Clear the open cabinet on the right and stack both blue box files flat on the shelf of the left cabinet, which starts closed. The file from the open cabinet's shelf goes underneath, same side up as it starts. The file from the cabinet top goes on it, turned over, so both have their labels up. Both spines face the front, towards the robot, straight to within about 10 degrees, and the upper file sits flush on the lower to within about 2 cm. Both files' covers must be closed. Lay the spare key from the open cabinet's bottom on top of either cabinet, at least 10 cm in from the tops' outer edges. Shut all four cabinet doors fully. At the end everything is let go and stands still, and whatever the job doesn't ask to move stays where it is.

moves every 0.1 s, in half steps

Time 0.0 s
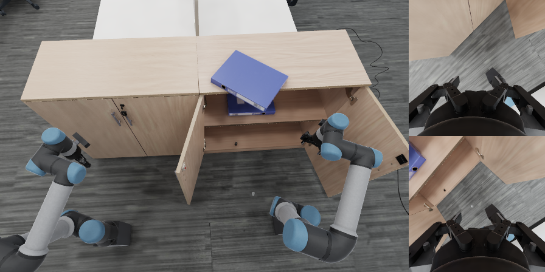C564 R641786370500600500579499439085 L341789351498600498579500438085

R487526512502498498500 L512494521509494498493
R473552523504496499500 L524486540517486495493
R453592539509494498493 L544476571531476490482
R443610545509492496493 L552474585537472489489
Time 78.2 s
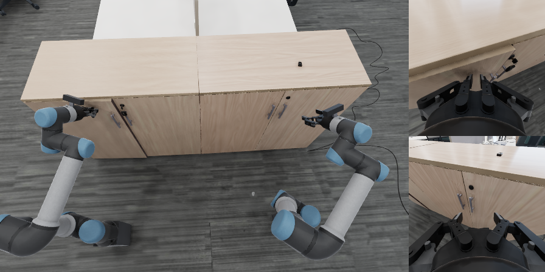C564 R634756407467563570590500543080 L355757412521577561595500468020

L501496513
L502498511
L500496510
L501496506
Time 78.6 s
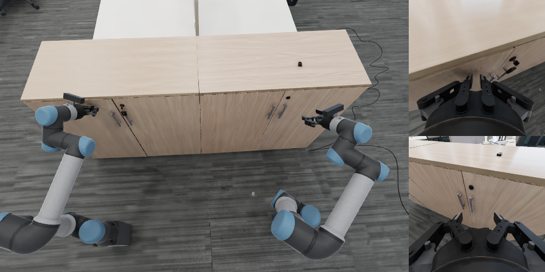C564 R634756407467563570590500543080 L355757413521577561595500468020

L502496502
L501494496
L500492492
L496480469
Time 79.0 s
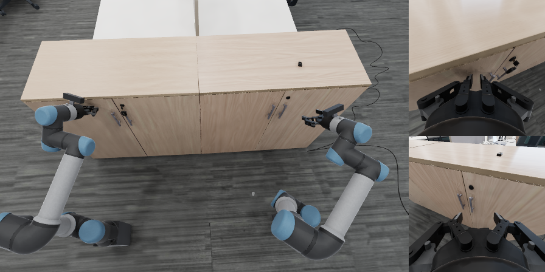C564 R634756407467563570590500543080 L355756413521577561595500468020

L495468448
L499452420500498500537
L505444409500498500537
L507444409500500500540
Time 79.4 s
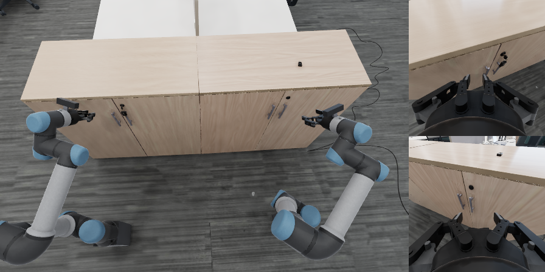C564 R634756407467563570590500543080 L355749400520577561595500469039

L506450422500500500540
L504470454500500498535
L502484480500500498522
L500496498502502498509
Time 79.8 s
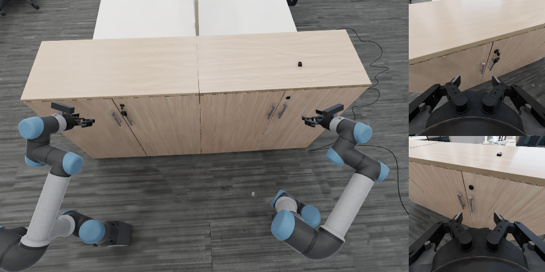C564 R634756407467563570590500543080 L355744392520577561595500468080

L500496498
L500496498
L500496498
hold
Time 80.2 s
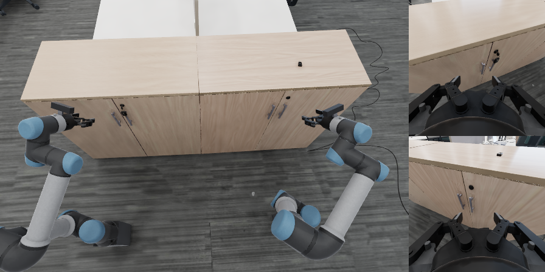C564 R634756407467563570590500543080 L355744392521577561595500468080

hold
hold
hold
hold
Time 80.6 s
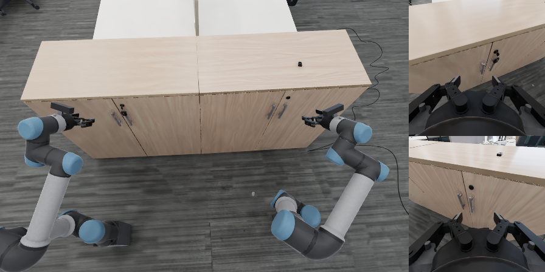C564 R634756407467563570590500543080 L355744392521576561595500468080

hold
hold
hold
hold
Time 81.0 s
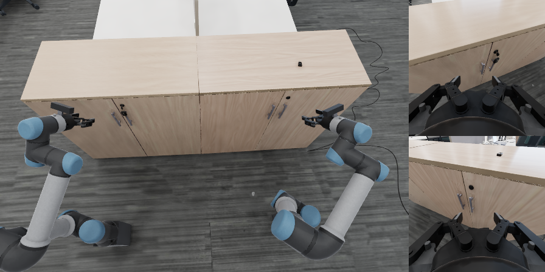C564 R634756407467563570590500543080 L355744392521576561595500468080

hold
hold
hold
hold
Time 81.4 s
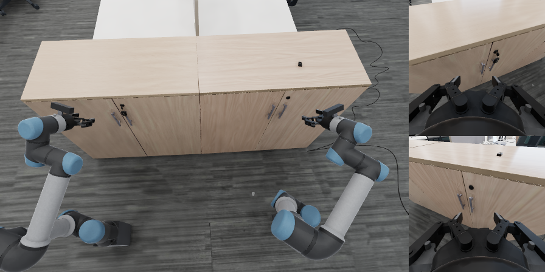C564 R634756407467563570590500543080 L355744392521576561595500468080

done
